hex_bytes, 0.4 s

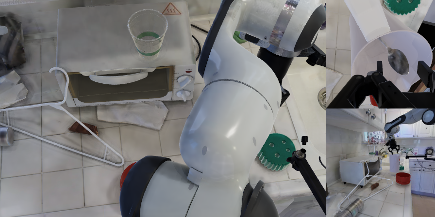R 218 864 456, -17 92 -34, 40 -25 -88, 57. Camera 1076, 0 89 46, 100 0 0

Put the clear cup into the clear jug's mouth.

6D77D67C48E4AC88915B9
